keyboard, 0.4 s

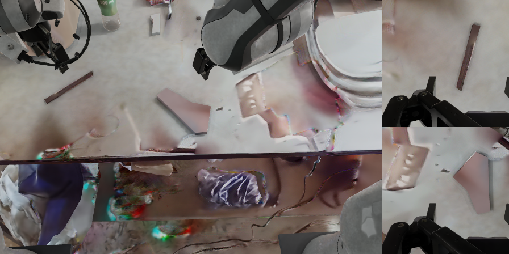R 87 617 559, -4 99 14, -86 3 -50, 88. L -345 682 632, 2 100 8, -80 -3 59, 88. Camera 833, 2 84 54, 100 -3 0

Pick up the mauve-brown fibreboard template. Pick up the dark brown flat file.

R> a28 f38 w10 k2 q3 l1 L> d4 f45 w18 k2 e4 j1
